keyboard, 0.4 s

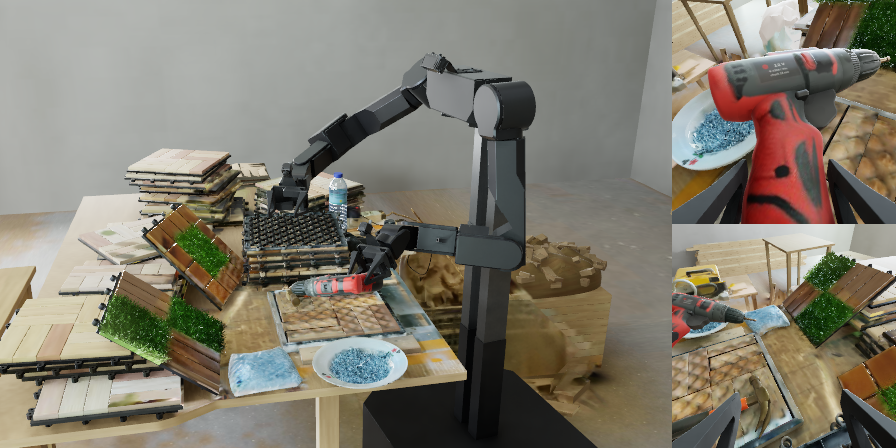R -150 647 1860, -20 28 -94, -98 0 21, 72. L 57 732 1607, -58 41 -71, -72 16 68, 56. Camera 878, 0 34 94, 100 0 0

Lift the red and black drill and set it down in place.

L> d9 f16 w20 i4 q1 j3 x39
